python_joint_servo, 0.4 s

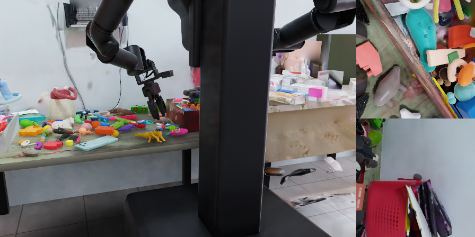R joints 72 -6 -7 -149 -9 -2 5, 265 -231 287, 95 13 -28, 13 -99 -1, 82. L joints -42 25 -66 -72 -24 2 -73, 384 50 21, -20 -28 -94, -81 59 0, 59. Camera -1040 453 405, 91 -31 -26, -32 -95 0
right.servo_j([1.261, -0.113, -0.124, -2.603, -0.149, -0.032, 0.093])
right.gripper.move(0.082)
left.servo_j([-0.727, 0.432, -1.151, -1.262, -0.418, 0.031, -1.270])
left.gripper.move(0.059)

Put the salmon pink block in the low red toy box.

left.servo_j([-0.723, 0.408, -1.163, -1.204, -0.424, 0.005, -1.242])
